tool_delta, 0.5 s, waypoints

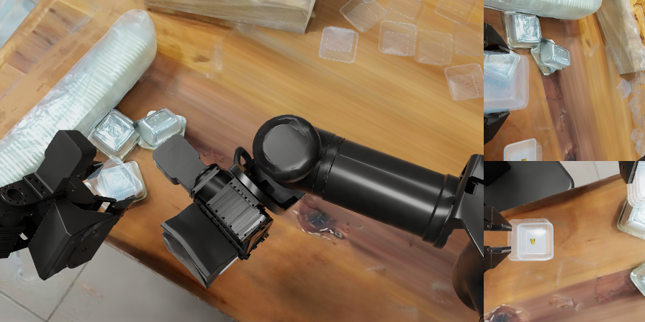R -23 981 221, -4 100 0, 74 3 67, 17. L -192 969 305, 48 74 47, 70 0 -72, 63. Camera 1094, 0 94 34, 100 0 0

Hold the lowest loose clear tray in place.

R510494514497497496499 L500500500500499500498
